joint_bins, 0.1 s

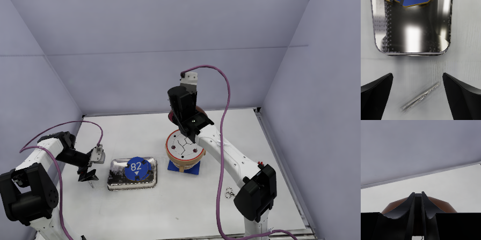R joints 34 111 112 -15 46 11, 516 -99 357, 96 -22 -18, -22 -97 0, 10. L joints 17 111 85 -74 37 109, 339 329 92, 2 -62 -78, -100 -3 0, 80. Camera -46 -53 878, 65 -1 -76, -4 -100 -2

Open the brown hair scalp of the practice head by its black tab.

126 133 134 128 127 127 15 128 128 128 128 128 128 236
